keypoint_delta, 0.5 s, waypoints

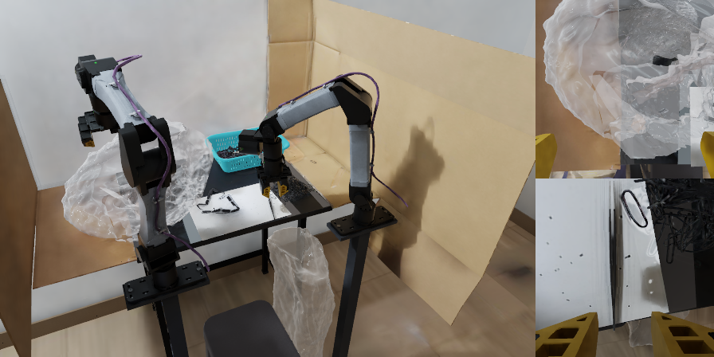R 22 735 1053, 4 100 -1, 98 -3 19, 30. L -416 495 968, -18 88 43, 91 -2 41, 92. Camera 796, 0 54 84, 100 0 0

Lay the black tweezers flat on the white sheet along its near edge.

R495549499490499503500501500 L500500500504500502496500499
